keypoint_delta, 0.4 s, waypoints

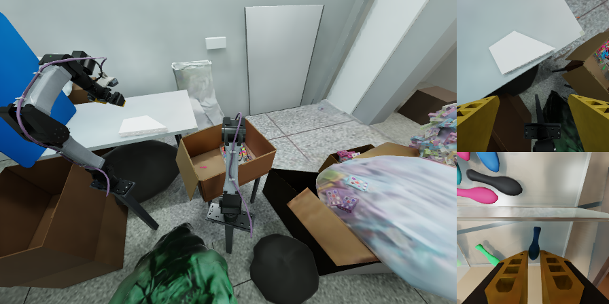R 38 860 607, 6 100 -1, 29 -3 -96, 12. L -566 416 709, 9 89 44, 97 1 -24, 93. Camera 715, 0 74 68, 100 -1 0

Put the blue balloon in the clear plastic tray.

R501496501501500497498500507 L500500500
